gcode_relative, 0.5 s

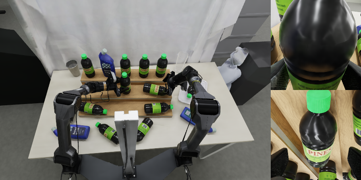R 391 -244 173, 24 45 -86, -95 31 -10, 86. L 434 4 160, 27 -91 -32, -96 -29 0, 65. Camera -159 -22 976, 56 -4 -83, -6 -100 0

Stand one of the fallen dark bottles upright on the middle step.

T1 G91 G1 X0.0 Y0.0 Z0.0 A0.0 B0.0 C0.0 S86.3
T2 G91 G1 X0.9 Y0.4 Z0.8 A-0.3 B-0.6 C0.2 S88.0
